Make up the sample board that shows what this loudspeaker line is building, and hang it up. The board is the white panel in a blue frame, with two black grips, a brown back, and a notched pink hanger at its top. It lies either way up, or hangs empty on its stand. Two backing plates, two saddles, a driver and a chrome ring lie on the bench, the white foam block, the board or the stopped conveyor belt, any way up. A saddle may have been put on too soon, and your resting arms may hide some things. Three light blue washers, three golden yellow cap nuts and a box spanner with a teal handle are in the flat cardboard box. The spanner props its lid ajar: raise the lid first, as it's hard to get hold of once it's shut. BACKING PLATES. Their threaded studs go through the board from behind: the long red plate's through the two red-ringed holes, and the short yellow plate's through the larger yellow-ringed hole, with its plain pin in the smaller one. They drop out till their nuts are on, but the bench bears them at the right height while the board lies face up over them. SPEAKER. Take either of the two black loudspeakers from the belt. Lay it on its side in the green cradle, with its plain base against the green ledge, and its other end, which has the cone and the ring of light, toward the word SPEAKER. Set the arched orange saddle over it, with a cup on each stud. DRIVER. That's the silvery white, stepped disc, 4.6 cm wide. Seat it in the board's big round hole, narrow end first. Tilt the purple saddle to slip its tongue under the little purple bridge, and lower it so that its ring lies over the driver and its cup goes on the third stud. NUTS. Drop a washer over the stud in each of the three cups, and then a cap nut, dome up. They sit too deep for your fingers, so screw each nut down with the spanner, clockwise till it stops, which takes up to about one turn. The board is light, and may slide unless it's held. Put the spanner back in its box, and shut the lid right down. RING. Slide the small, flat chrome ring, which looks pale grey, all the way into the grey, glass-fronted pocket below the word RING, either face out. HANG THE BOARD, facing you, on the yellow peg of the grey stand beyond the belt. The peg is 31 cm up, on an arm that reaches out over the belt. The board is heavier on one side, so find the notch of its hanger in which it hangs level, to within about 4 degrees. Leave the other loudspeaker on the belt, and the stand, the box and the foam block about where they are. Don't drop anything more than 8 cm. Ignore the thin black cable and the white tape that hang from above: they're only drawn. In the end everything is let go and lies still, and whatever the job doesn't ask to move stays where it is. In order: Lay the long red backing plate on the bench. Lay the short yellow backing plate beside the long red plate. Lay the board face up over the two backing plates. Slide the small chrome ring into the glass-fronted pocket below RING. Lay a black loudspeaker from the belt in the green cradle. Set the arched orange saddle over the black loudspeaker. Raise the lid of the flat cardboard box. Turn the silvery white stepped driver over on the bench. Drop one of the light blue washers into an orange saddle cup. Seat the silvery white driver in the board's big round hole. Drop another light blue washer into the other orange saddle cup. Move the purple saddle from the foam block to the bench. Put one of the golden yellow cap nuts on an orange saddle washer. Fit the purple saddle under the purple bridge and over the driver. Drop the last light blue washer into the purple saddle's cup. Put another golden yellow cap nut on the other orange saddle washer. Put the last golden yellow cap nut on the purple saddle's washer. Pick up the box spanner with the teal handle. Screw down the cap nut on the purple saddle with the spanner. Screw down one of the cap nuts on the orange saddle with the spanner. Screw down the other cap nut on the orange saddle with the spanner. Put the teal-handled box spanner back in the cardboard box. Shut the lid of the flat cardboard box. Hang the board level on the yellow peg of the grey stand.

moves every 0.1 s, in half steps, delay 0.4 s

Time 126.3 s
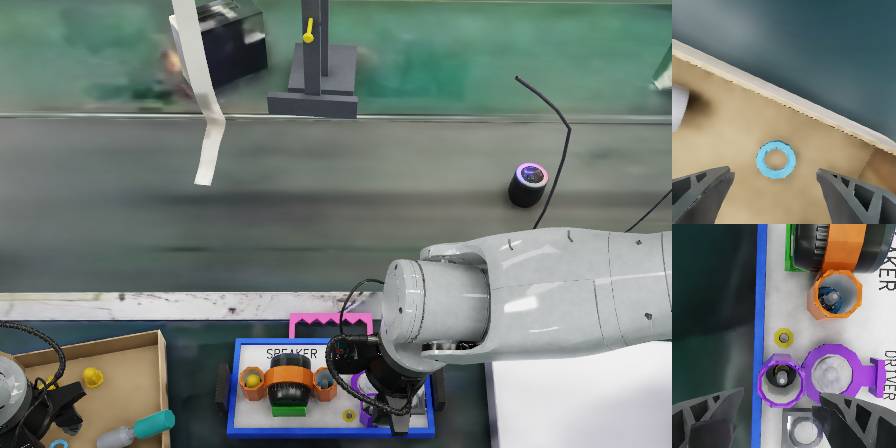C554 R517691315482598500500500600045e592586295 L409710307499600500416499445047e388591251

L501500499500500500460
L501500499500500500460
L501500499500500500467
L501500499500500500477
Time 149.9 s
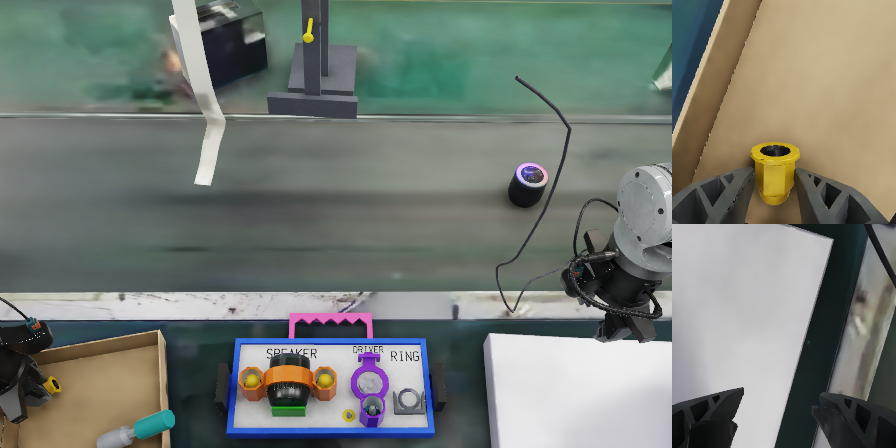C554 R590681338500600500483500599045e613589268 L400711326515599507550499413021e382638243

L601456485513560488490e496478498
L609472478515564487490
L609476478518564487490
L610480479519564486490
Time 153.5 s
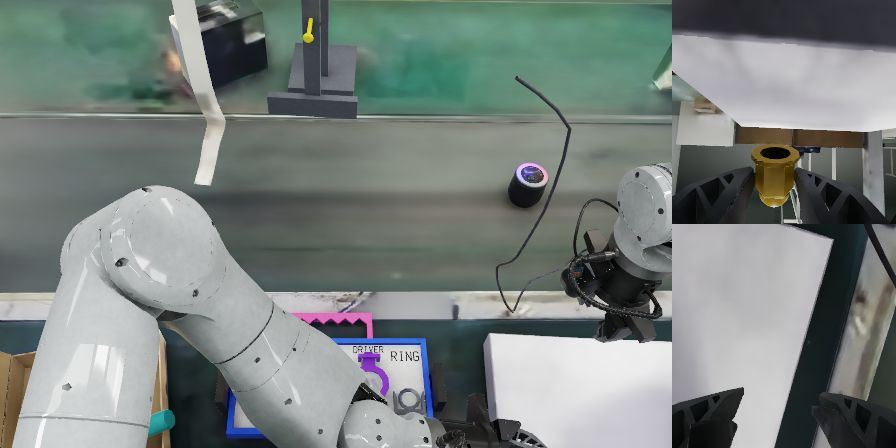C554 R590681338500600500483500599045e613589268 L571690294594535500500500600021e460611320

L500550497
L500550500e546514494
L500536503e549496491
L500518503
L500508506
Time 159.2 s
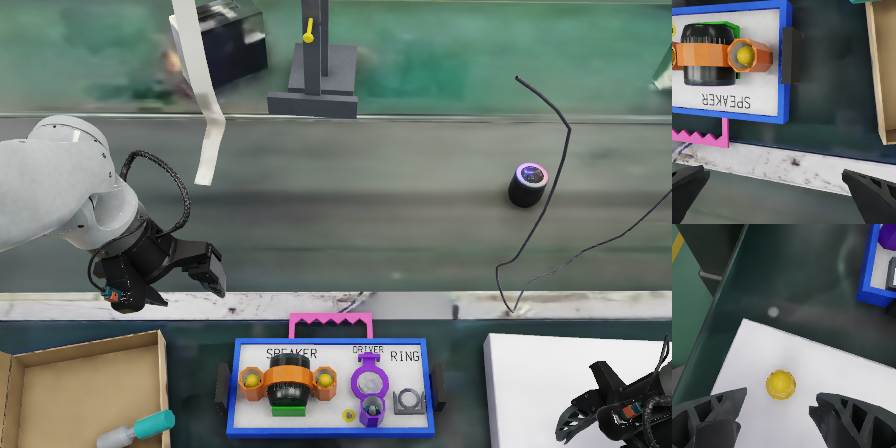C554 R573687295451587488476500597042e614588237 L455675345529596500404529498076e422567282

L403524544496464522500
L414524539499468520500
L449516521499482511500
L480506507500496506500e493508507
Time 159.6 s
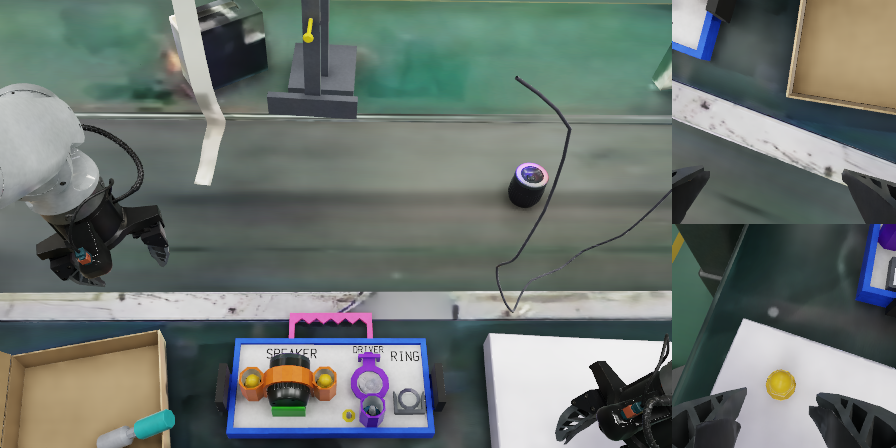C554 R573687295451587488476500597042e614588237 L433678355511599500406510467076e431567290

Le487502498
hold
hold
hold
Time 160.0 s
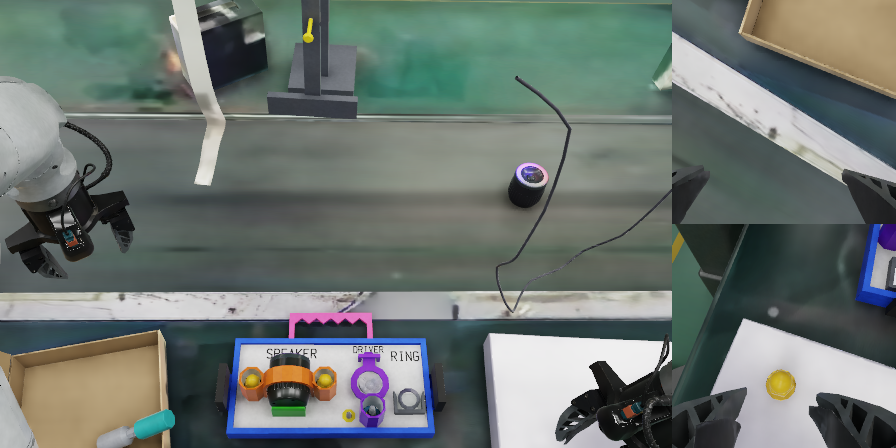C554 R573687295451587488476500597042e614588237 L419681361500600500413500451076e435572297

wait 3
R490530498
R479562495500496500500
R475568487
R477558489e515524535
R489534494e506508522
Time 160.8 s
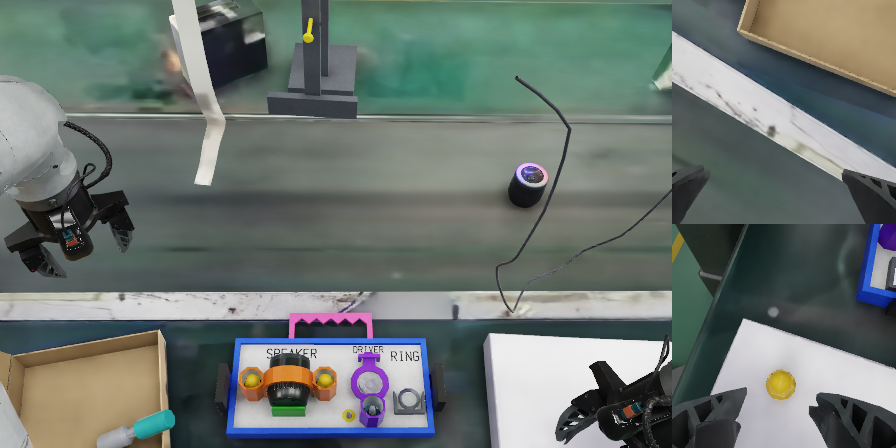C554 R573688295452587488476500597042e615589238 L419681361500600500413500451076e433572296

R496512493
hold
hold
R501502499500500500460
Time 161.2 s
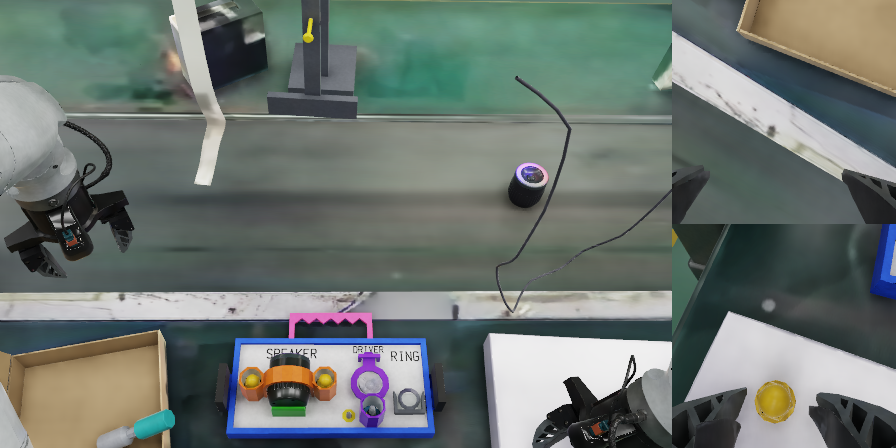C554 R569699294452587488475500597042e618593243 L419681361500600500413500451076e433572296

R501502499500500500460
R500500500500500500472
R501500501500500500480
R501500501500500500480
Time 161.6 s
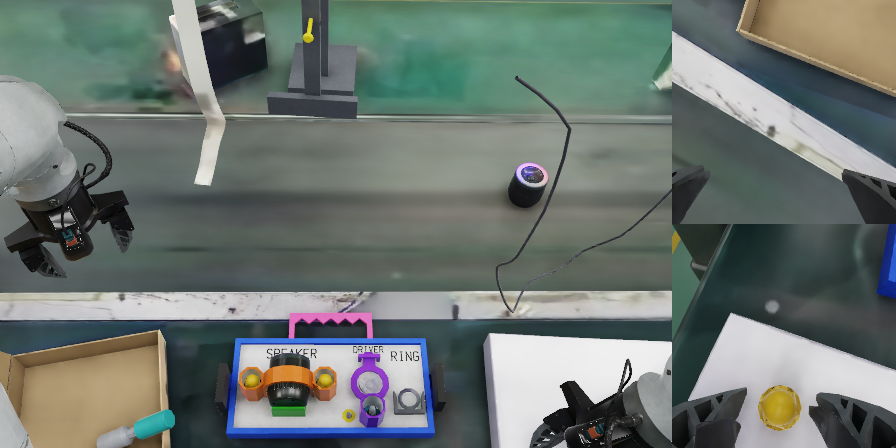C554 R569700294451586487475500597035e618594244 L419681361500600500413500451076e433572296

R500500500500500500480
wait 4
R500464500
R500426500
R468428518505494493490
R434448532508490491490e493484522
R400472538506484492490e514520560
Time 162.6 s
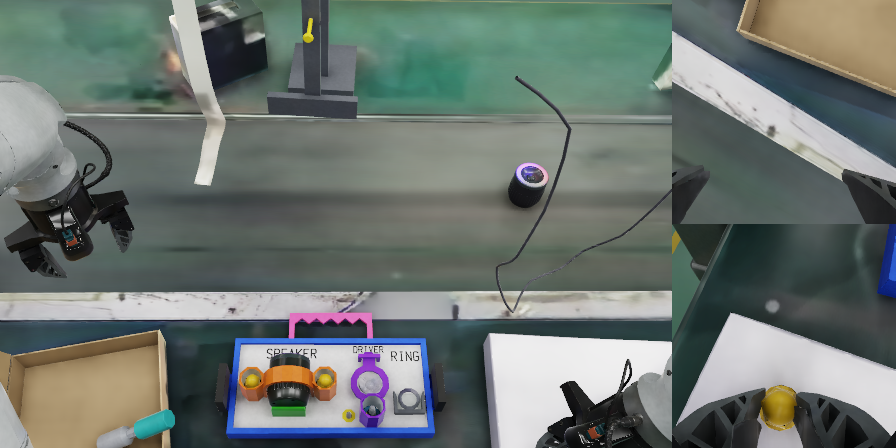C554 R569699293451586487475501597020e618593243 L419681361500600500413500451076e433572296

R394496538505484488490
R380504537505482490490
R378504534505482493490
R373508538502482490490e423448666
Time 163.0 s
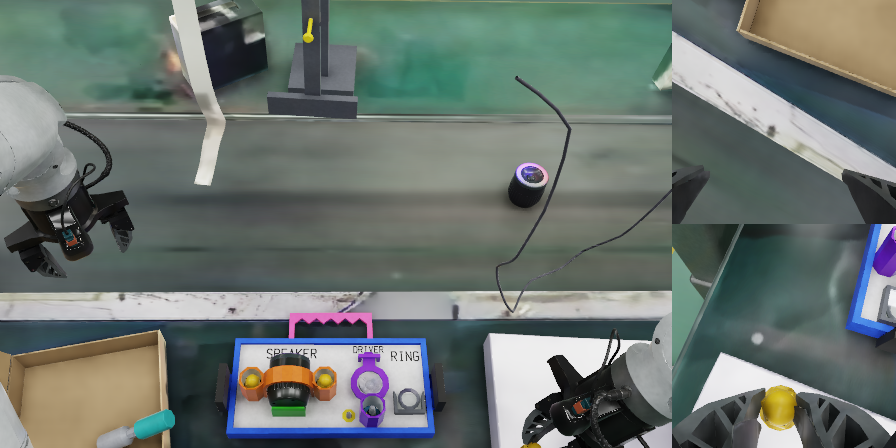C554 R561687298456589488472499596020e615589245 L419681361500600500413500451076e433572296

R372512537501478486490e395444671
R382514530499478487490
R395512532501482489490
R432530523502488493490
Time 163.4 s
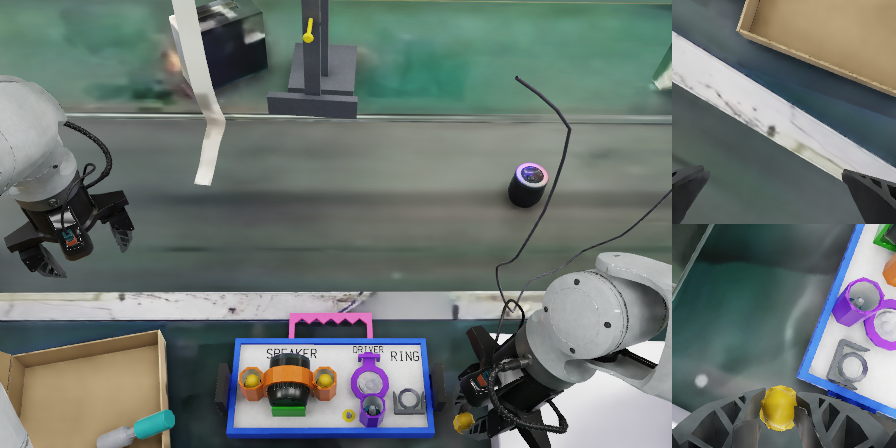C554 R540686307464593489464497593020e614593266 L419681361500600500413500451076e433572296

R467548511502494496490e466528552
R492534500e494528527
R495512497
hold
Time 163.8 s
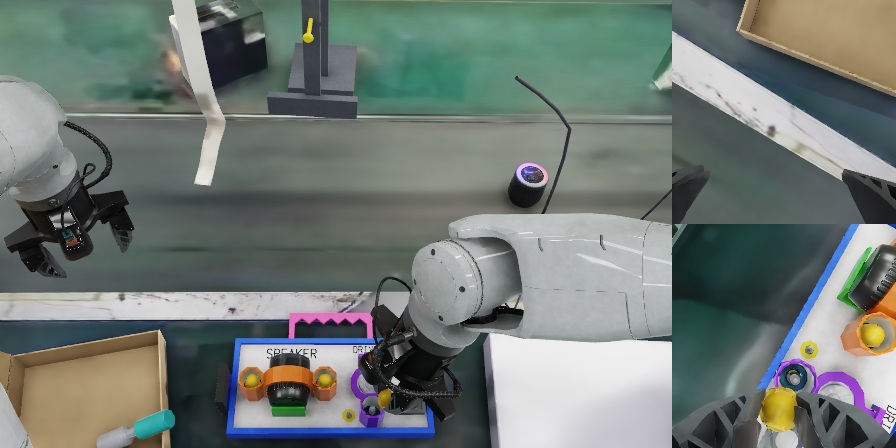C554 R518688315473595486453500588020e595585292 L419681361500600500413500451076e433572296

hold
hold
R499500499500500500507
R500502497
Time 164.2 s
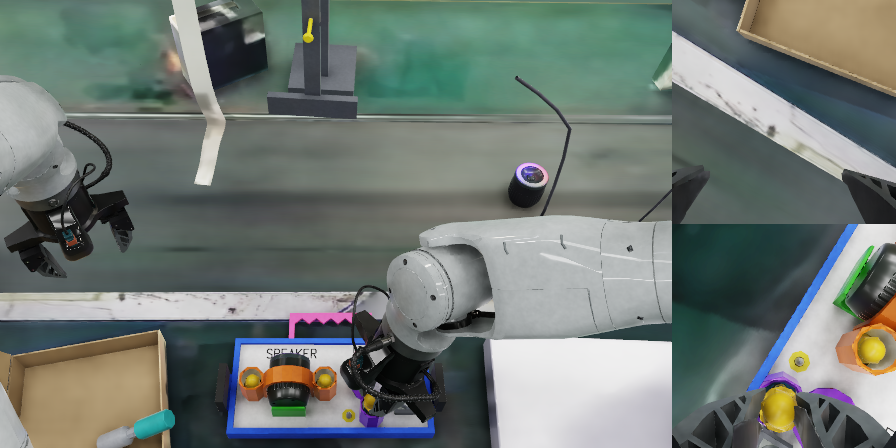C554 R515693315475596486451500587020e591588297 L419681361500600500413500451076e433572296

R500504497
R500506497
R500508497
R499508496
R497508497
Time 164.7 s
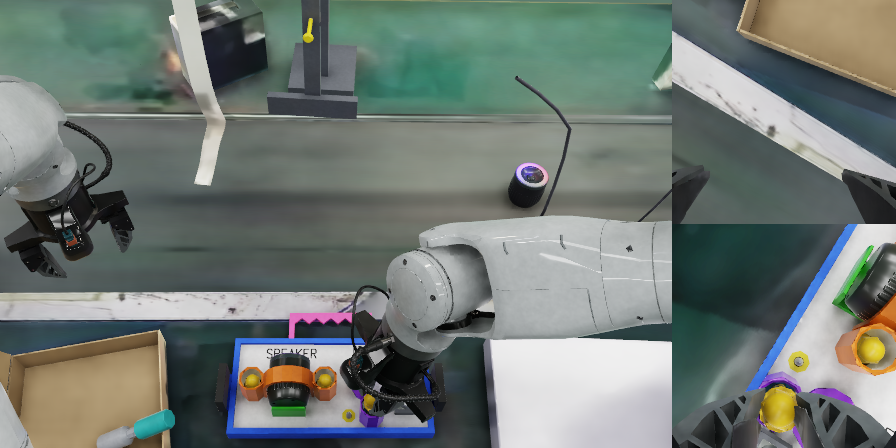C554 R515694315475596486451500587021e591588298 L419681361500600500413500451076e433572296

R497508497
R500508497497500505500
R501506499495500510500
R504508502491500514500
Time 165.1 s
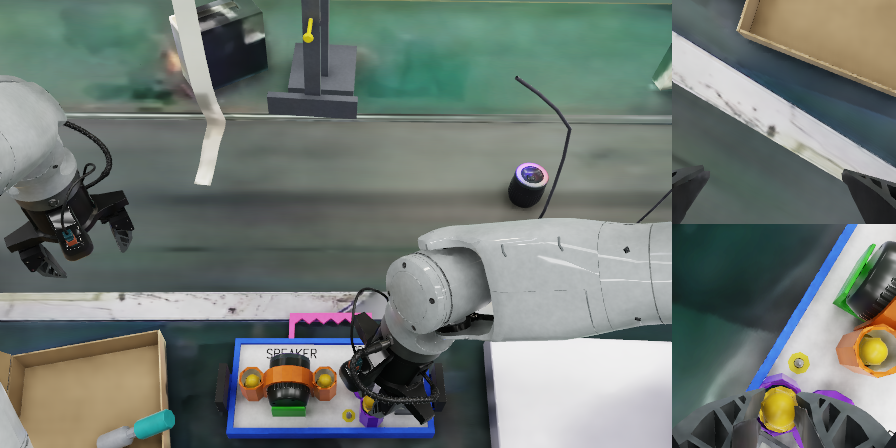C554 R515695315474596486451500587021e591589298 L419681361500600500413500451076e433572296

R504508502488500519500
R506506500492502512500
R506504500
hold
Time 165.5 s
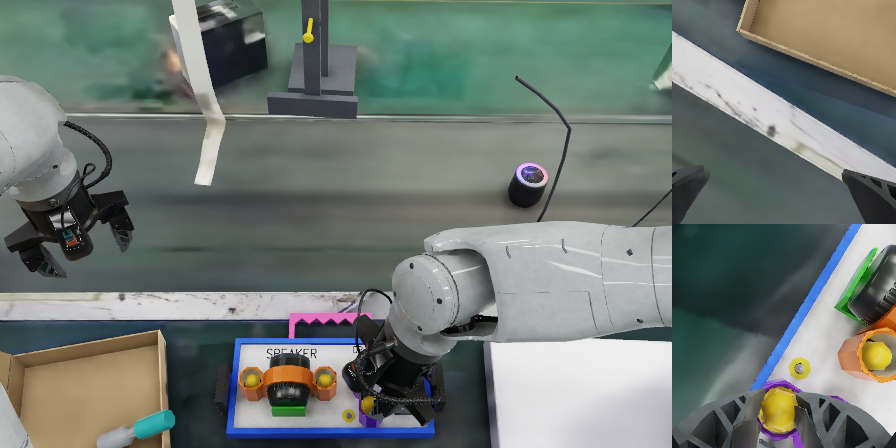C554 R515696315470594483451500587021e593591298 L419681361500600500413500451076e433572296

hold
R500500497499500501514
R500500497499500501507
hold
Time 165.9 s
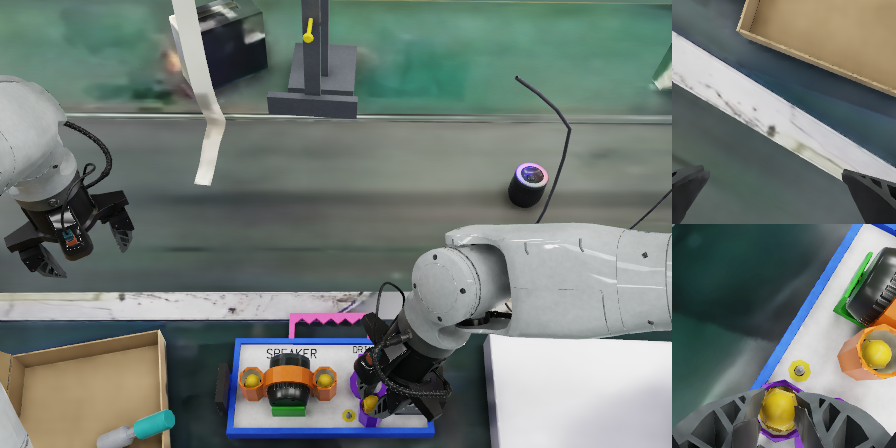C554 R515697315464591480451500587021e596594297 L419681361500600500413500451076e433572296

hold
hold
hold
hold
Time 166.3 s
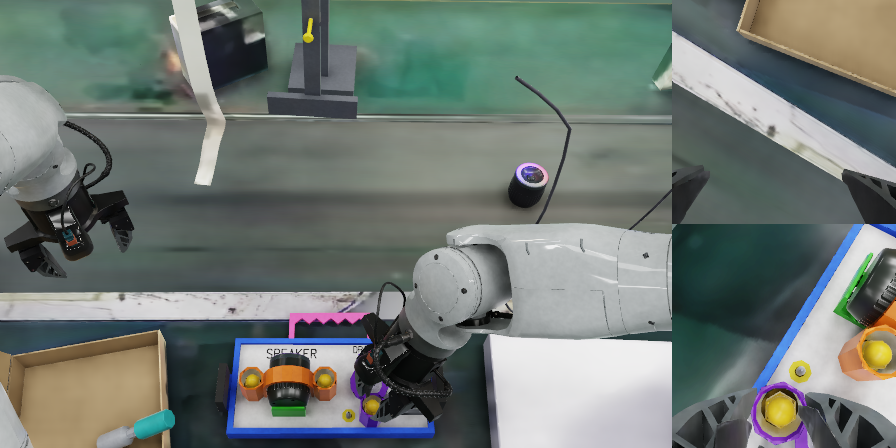C554 R515697315463591479451500587029e596594297 L419681361500600500413500451076e433572296

R505478503
R510456505
R509442513
R508442512
R504464510
R501486507e509504495
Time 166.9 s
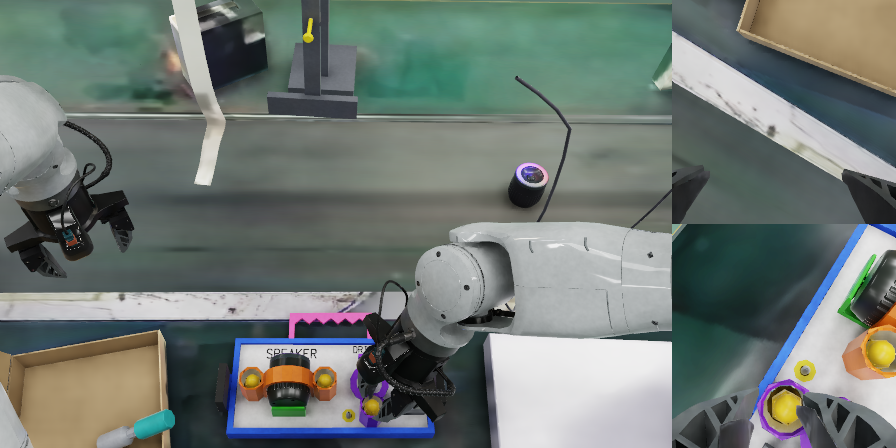C554 R516694315463590478451501587028e597593296 L419681361500600500413500451076e433572296

R500496503e507508499
hold
hold
hold
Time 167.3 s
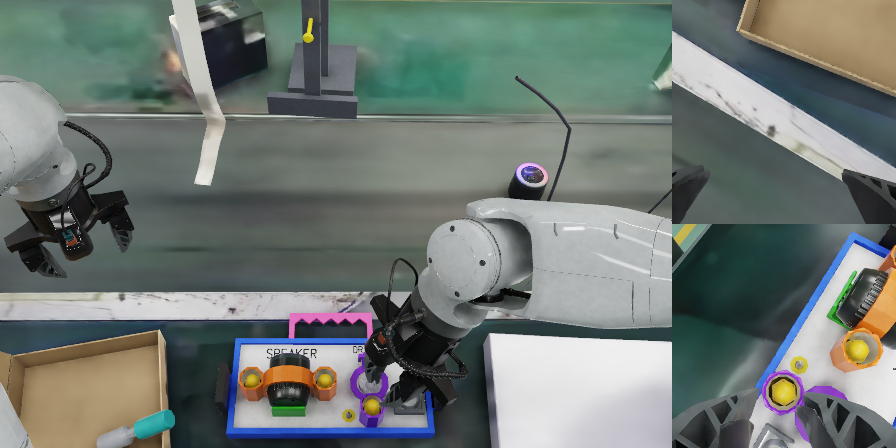C554 R518686316463590479451500587028e599590292 L419681361500600500413500451076e433572296

hold
R465502499500506508518
R428504497496512517518
R399510489492514524511
R385512488491516529500e483560547
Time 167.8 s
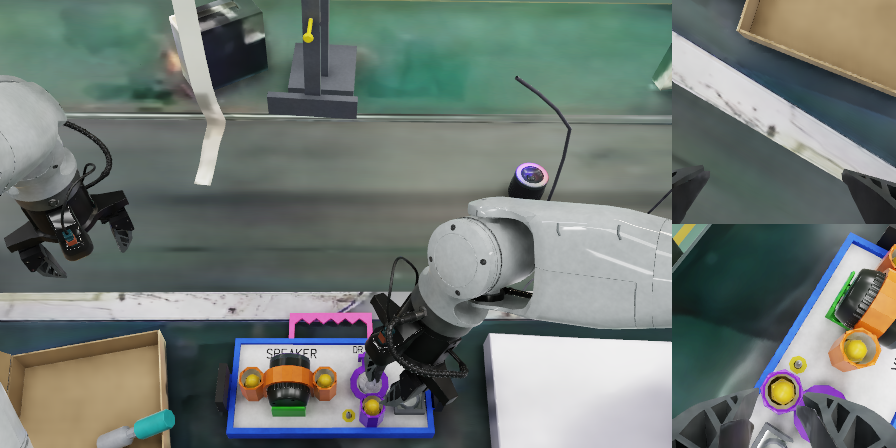C554 R518686316463590479451500587028e600592292 L419681361500600500413500451076e433572296

R382512488490516531500e483574550
R379510485485516532500
R378512486486516529500
R378512486486514529500
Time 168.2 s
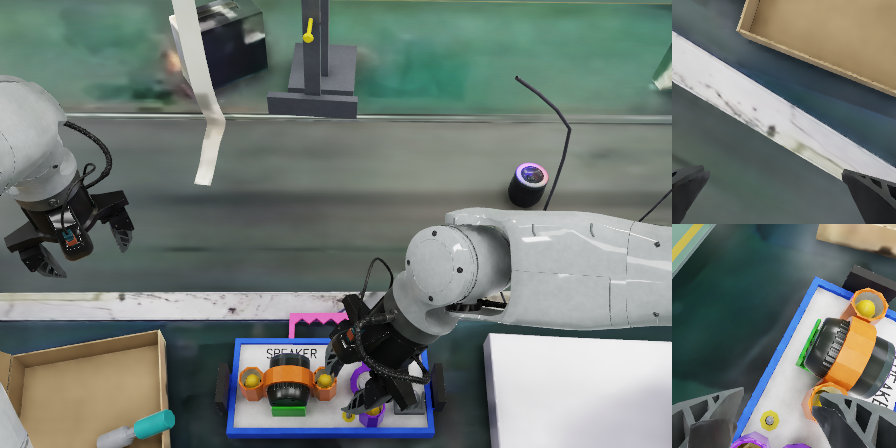C554 R502686316449584481460496591045e597596297 L419681361500600500413500451076e433572296

R379512485485512532500e457596541
R380512486485512532500e456608534
R390510485483512529500
R403508487484510525500
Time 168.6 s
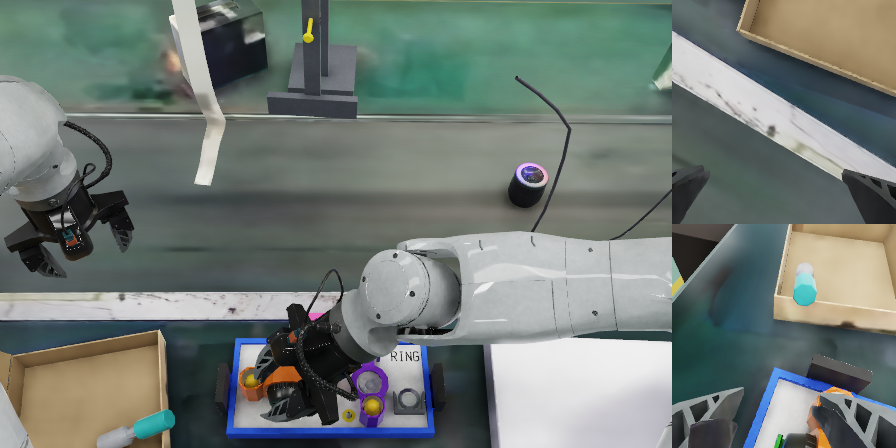C554 R477688315430569483472496596045e591609307 L419681361500600500413500451076e433572296

R447506494491506514500
R482504495e493524501
Re503512497
hold
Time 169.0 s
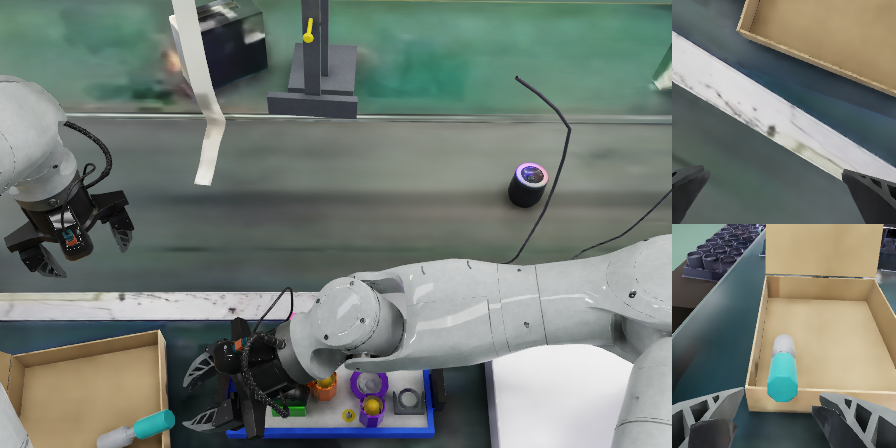C554 R455689313416552484481500598045e582625313 L419681361500600500413500451076e433572296

hold
hold
hold
R483528496503498503500
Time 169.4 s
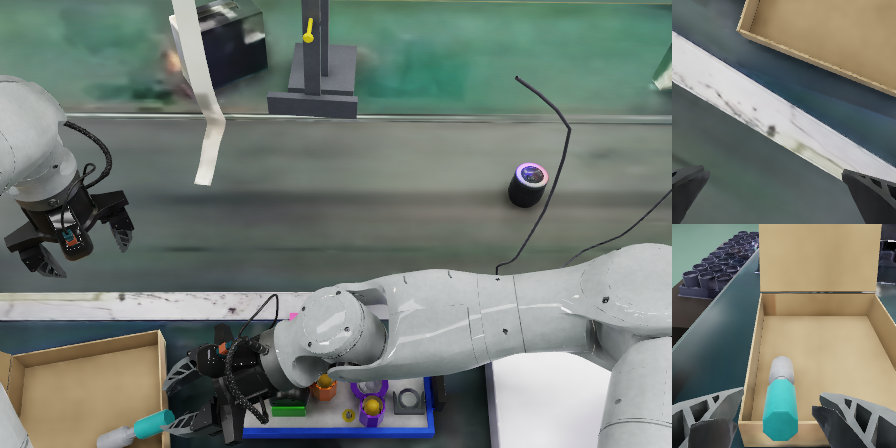C554 R450690312414548484483503598045e578631314 L419681361500600500413500451076e433572296

R464554492504496504500
R461564486
R465554488
R481530493e482532498
R493512495e496520496
hold
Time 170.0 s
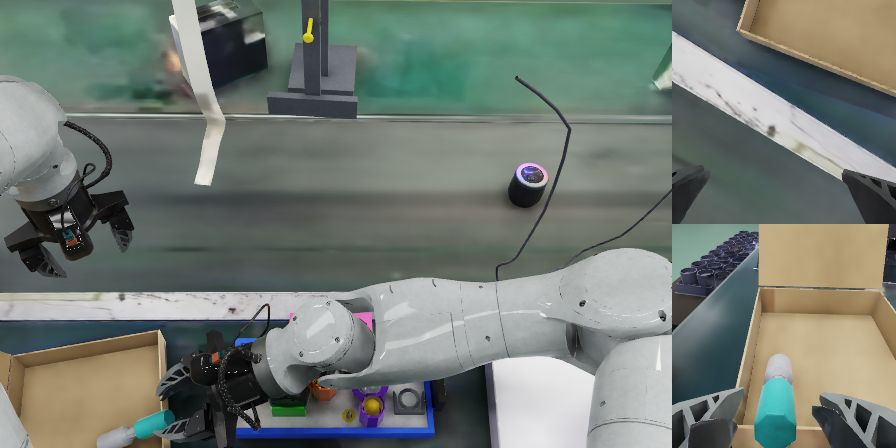C554 R446696312413546483481500598045e575634315 L419681361500600500413500451076e433572296

hold
R500500500501500501460
R500500500501500501460
R500500500500500500468
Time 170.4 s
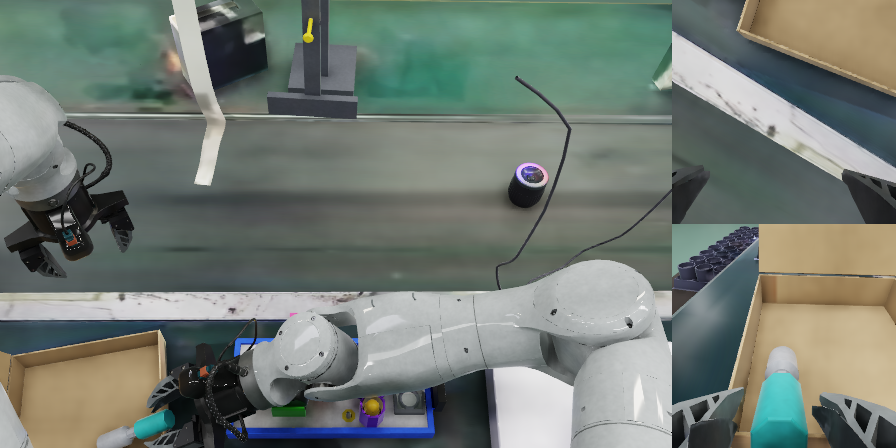C554 R442702310413546483481500598045e571639315 L419681361500600500413500451076e433572296

R500500500500500500477
R500500500501500499477
R500500500501500499477
hold
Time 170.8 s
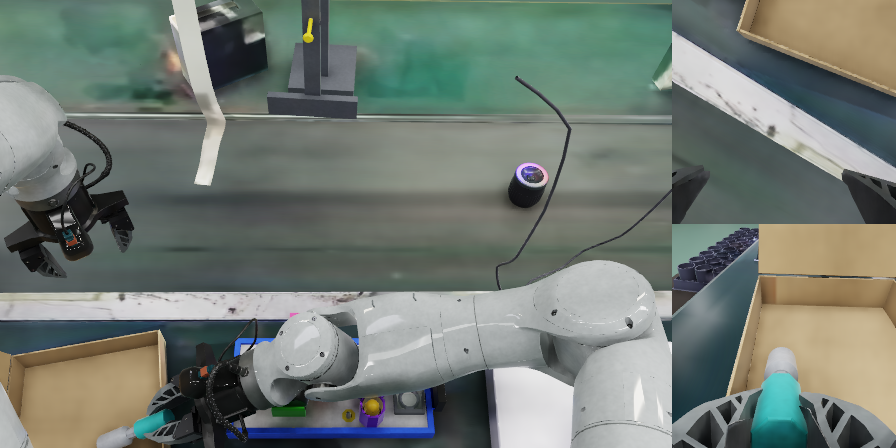C554 R442701311413546483481500598024e571640315 L419681361500600500413500451076e433572296

hold
hold
hold
R500466500 L512508487499490490500
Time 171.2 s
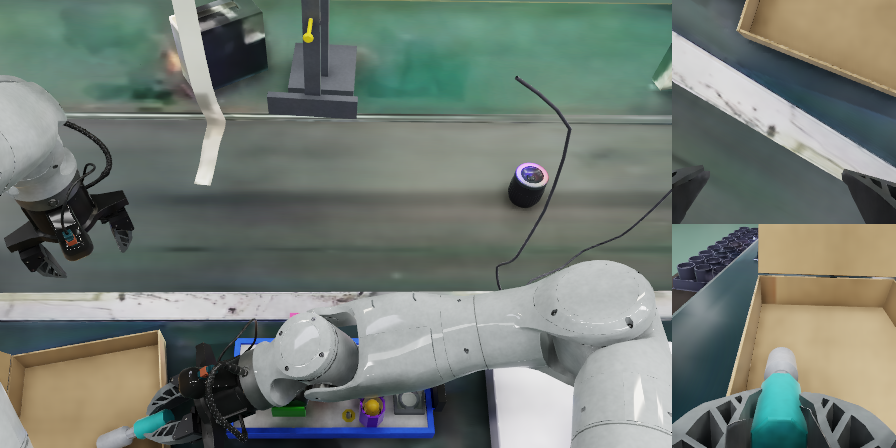C554 R442701310413546483481500598024e571639315 L419681361500600500413500451076e433572296

R500428500 L526514475498478480500
R503396503511494503490 L531520459496470471500
R508392503524488503490e528454499 L535522455493468468500e442506474
R522418504543476500490e527450497 L535524452492468467500e429512472
R531440502557466500490 L545522457492468464500
R538460504561462496490 L544522456488468465500
R540466502561462496490 L538524453485468468500e440526478
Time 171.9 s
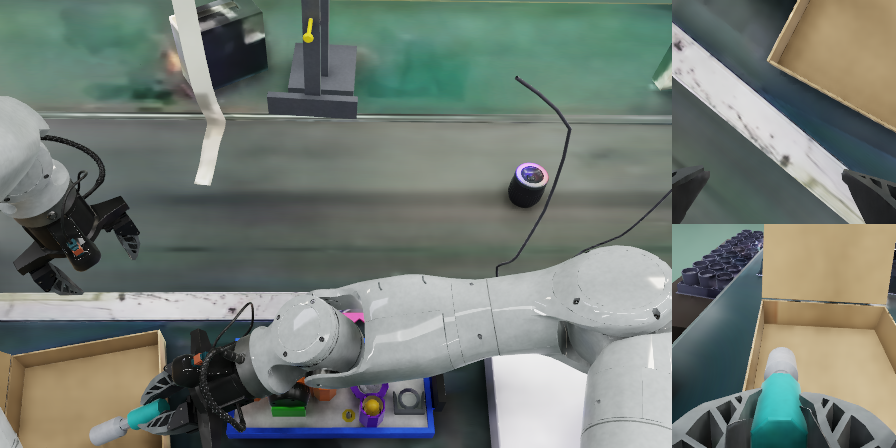C554 R444689311414549483478495598024e574632316 L425684356515599500423512437076e430572294

R538470504560460498490e520450490 L537524451483470466500e429534475
R538474501558458496490e521458487 L545520454484472464500
R537476502555456496490 L542522457481474466500
R537478502556454493490 L540526451478474466500e442548480
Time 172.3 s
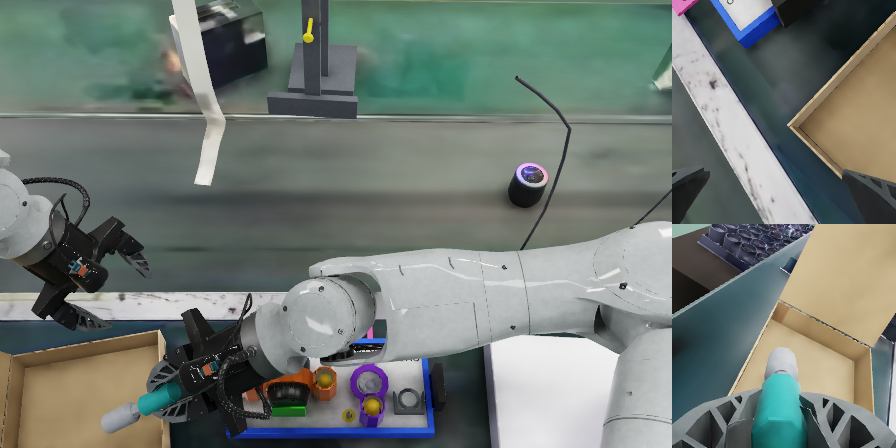C554 R450678311419556484456460580024e578621315 L433688348539592500444523420076e419575290

R538482504556454493490 L538526450475474466500e434556474
R538482501554452495490e519474486 L545520454477474465500
R540486502550450493490e522486486 L542520457475478466500
R537486502548448494490 L541524453472480466500e453566483
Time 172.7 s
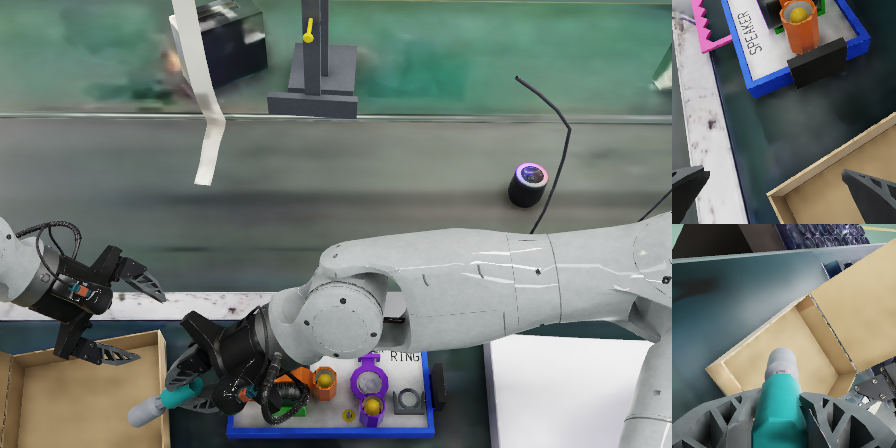C554 R458674312426565486435435540024e582611312 L441692340560580499468523408076e408581287

R537486502548446494490 L535524458473482470500e452570476
R538486501546446494490 L533516468478484472500
R538486504544446493490 L518508481488492484500
R537486502544444493490e519508491 L505506493496498496500
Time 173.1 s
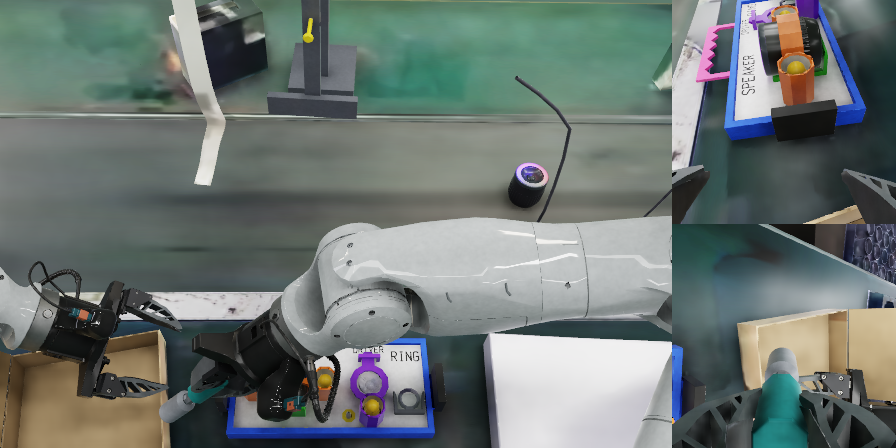C554 R466672312434574487427433488024e585605309 L449697331578563499489511401076e398592283

R535486501542442492490e519518494 L501500501e488512484
R536488498537442494490 Le486514481
R537490499536442492490
R537490499533440492490
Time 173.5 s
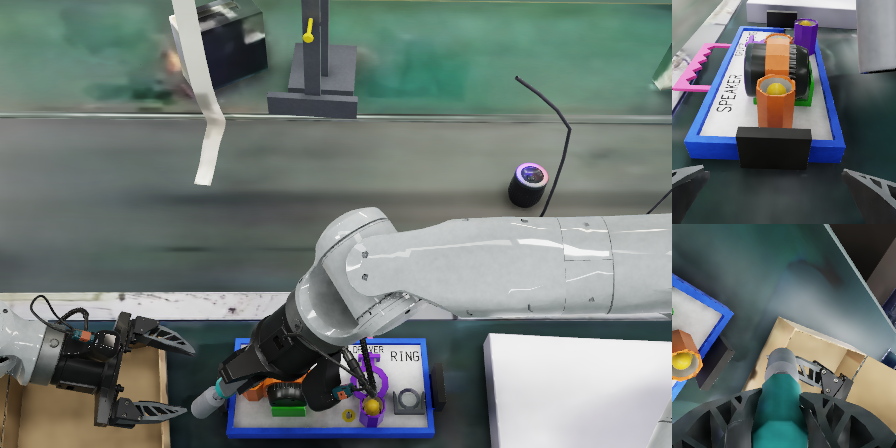C554 R474670313443582490439450439024e588602307 L454699325586550498499499400076e391602280

R534490499532438493490
R541490504533438489490
R545492505533436486490e500444476
R548492506533432486490e496432471 Le490510485
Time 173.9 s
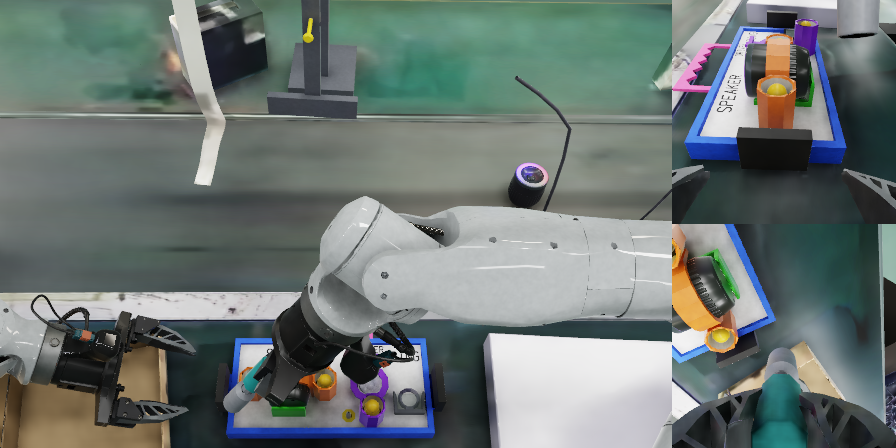C554 R482668313453588491471475408024e591605306 L454699325586550498498499400076e390603279

R549492507532432485490 Le490512485
R545490508528436486490
R541492507525436489490
R541494507523434487490
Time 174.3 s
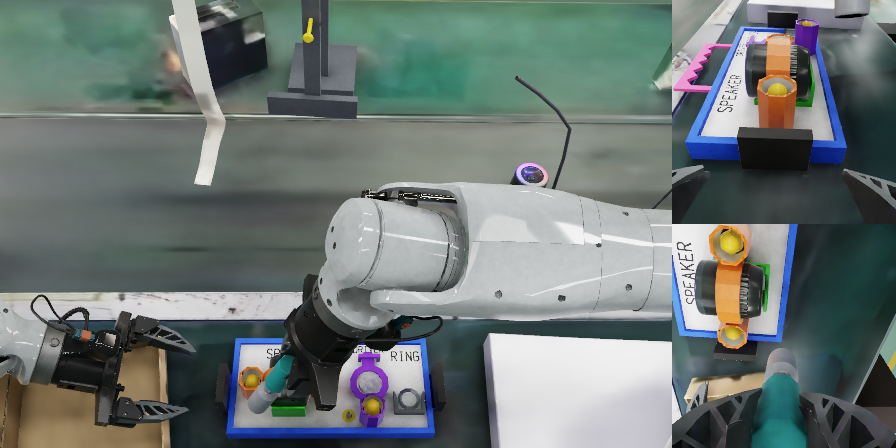C554 R489667313461592492515497401024e591598303 L454700325586550498498499400076e390603278

R539496505521434487490
R538498506521434487490
R538500506518434487490
R537502502515434487490
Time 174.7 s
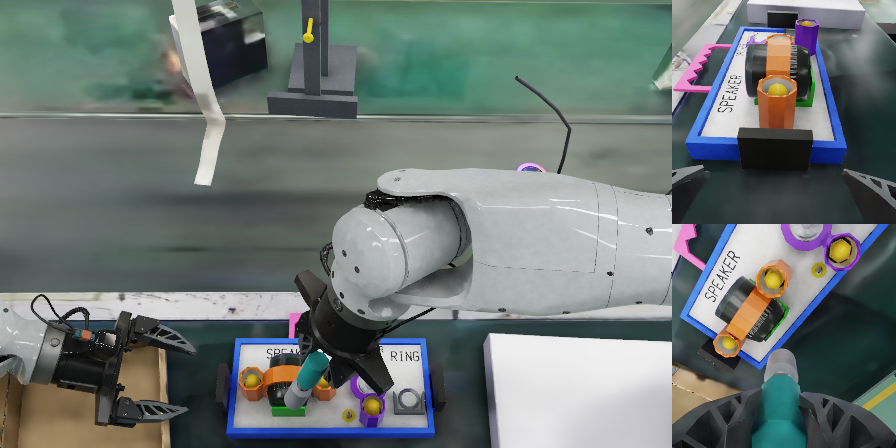C554 R498665314473596494561512422024e590588298 L454699325586550498499499400076e389604277

R537508502512434487490
R538510501509432486490
R537516499506432486490
R535520501505434485490
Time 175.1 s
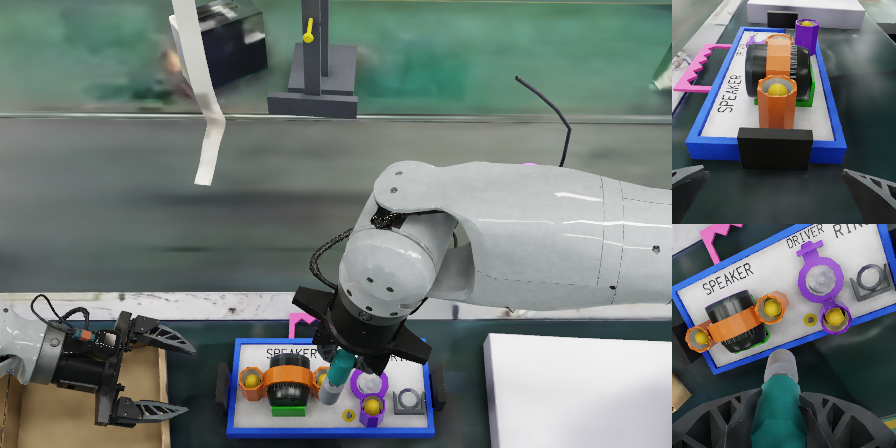C554 R506665315485599497592513463024e590585296 L454699325586550498499499400076e389605277

R523534498502456490490e493500507
R510544496499478496490e491502508 Le495506491
R507530496500492497490 Le495506491
R502512496
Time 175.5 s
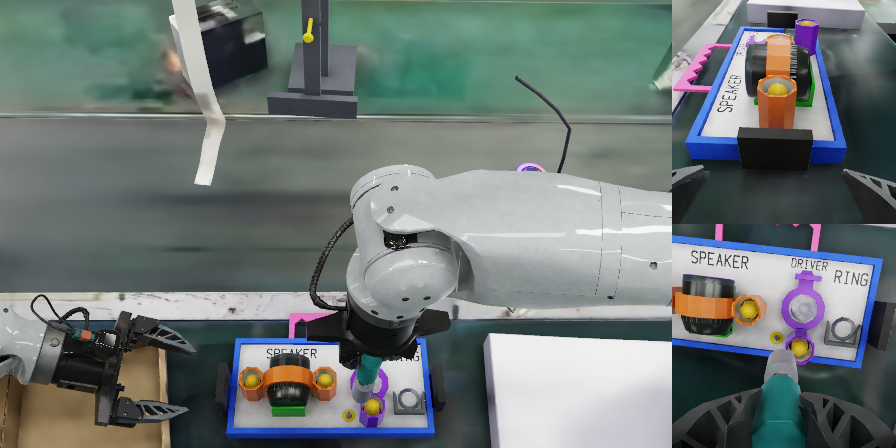C554 R514668316496600500599504514024e590585296 L454699325586550498499499400076e388605277

R499502496
hold
hold
hold
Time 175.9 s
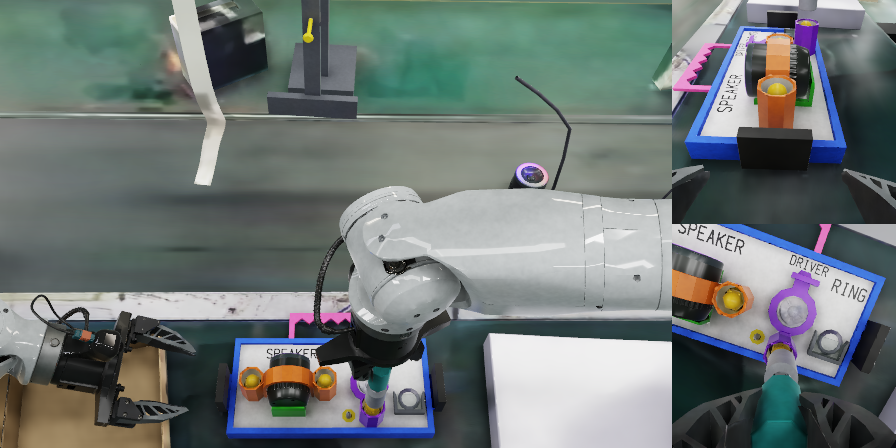C554 R516674316500600501596500530024e589586298 L454699325586550498499499400076e388605276

hold
R499506499 L521512500
R499512499 L543526500
R500516500 L557532495
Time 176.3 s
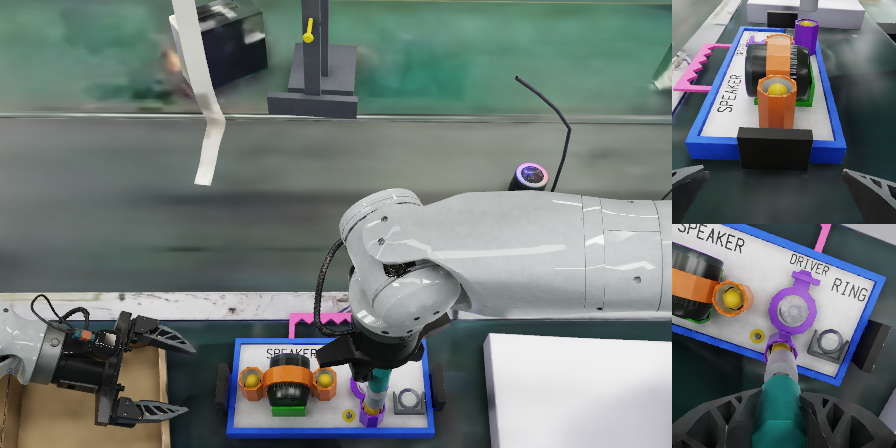C554 R516674316500600501596500530024e589586298 L454699325586550498499499400076e388606276

R500516500 L557532492
R500510500e493494501 L534520493
R501504499e493490498 L513508494
hold
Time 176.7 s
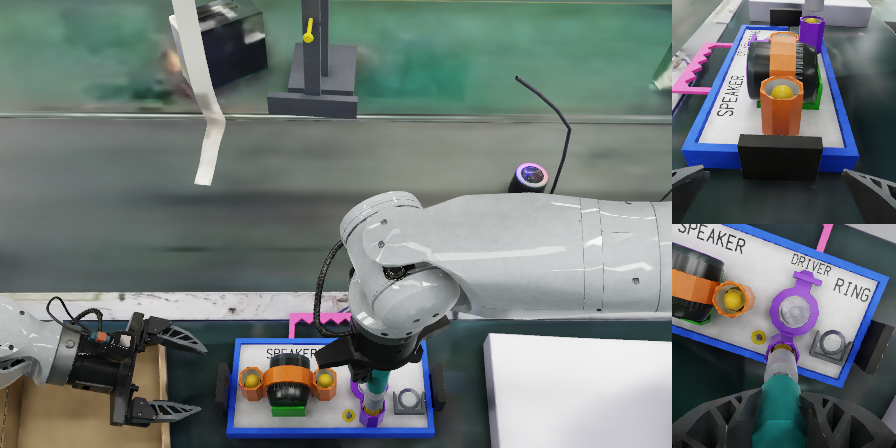C554 R516675316500600501596500529024e589586298 L459702326586550500499500400076e389607279

hold
L500502500500500500460
L500502500500500500460
L500500500500500500460
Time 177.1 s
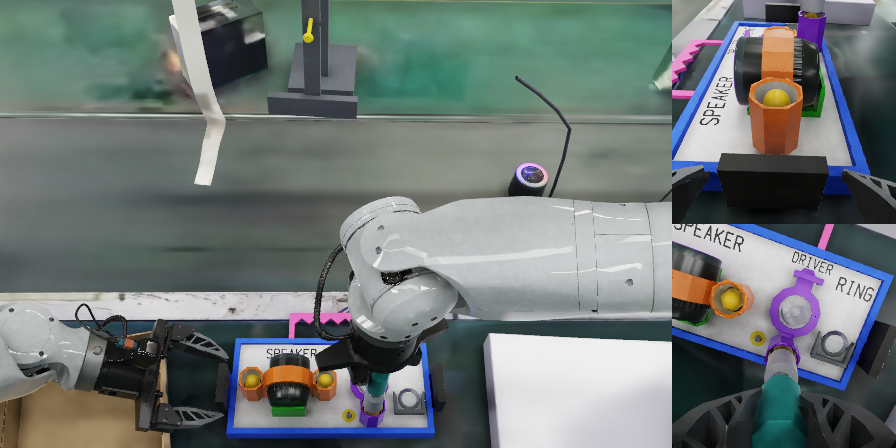C554 R516677316500600500596500529024e588586298 L465705325587550498498500400076e391608283

L500500500500500500460
L500500500500500500460
L500500500500500500460
hold
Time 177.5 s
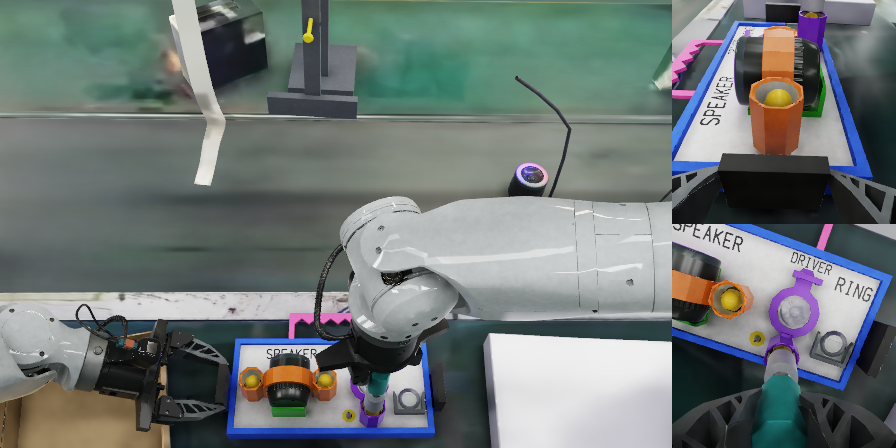C554 R516677316500600500596500529024e588586298 L465706325587550499499499400056e391608283

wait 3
R500502500500500500507
hold
R500504500
R499506501
R500506500
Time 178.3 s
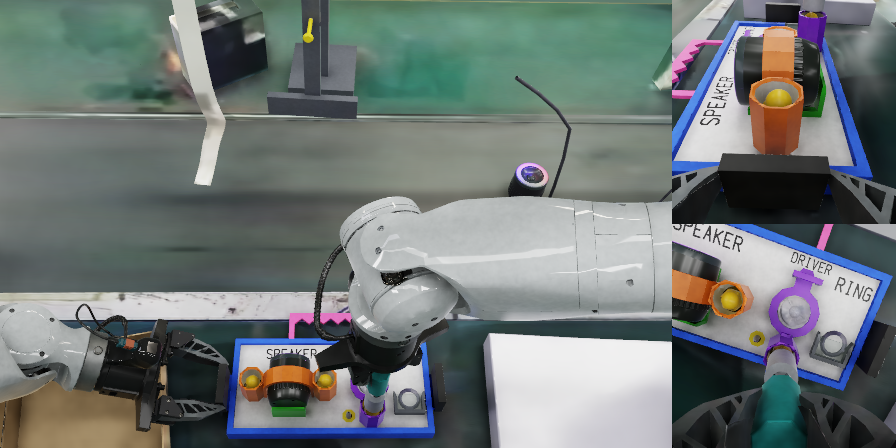C554 R516677316500600500596500529024e588586298 L465706325587550498499500400056e391608283

R500506500
R500506500
R500506500e493492498
R500512500e492492500
